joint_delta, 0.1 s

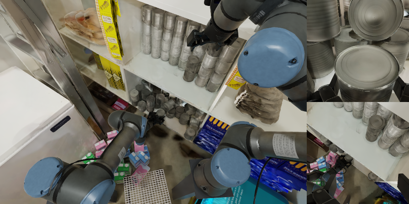R joints -43 -53 -111 -86 69 43, 371 -239 423, 47 -2 -88, 0 -100 3, 88. L joints -111 -209 -50 55 70 8, 587 -161 -424, 68 -62 -38, -68 -74 0, 75. Camera -104 -16 767, 57 -6 -82, -5 -100 4

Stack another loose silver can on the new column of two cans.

R500500500500500500501 L506521453531495503465
